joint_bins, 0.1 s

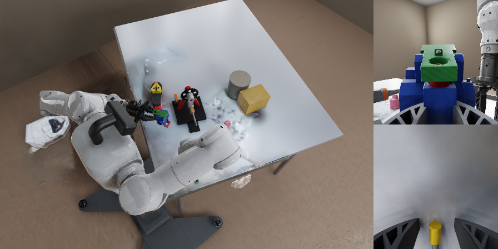R joints 29 -78 -68 -125 -66 -10 13, 278 -62 18, 9 21 -97, -92 39 0, 34. L joints -43 38 85 -104 -52 -41 -53, 264 187 135, 52 -85 13, -85 -53 -4, 25. Camera -6 -449 1199, 30 41 -86, 81 -59 0

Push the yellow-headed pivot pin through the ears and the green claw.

127 128 128 129 128 128 129 92 128 128 128 128 128 128 128 0
